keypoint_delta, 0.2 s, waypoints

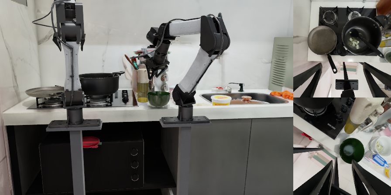R 34 152 1190, -24 87 42, 75 -11 66, 45. L -368 20 1210, -7 88 46, 99 0 15, 98. Camera 323, 0 21 98, 100 0 0

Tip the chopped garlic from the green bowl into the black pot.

R500498501496500499503499504 L500500500
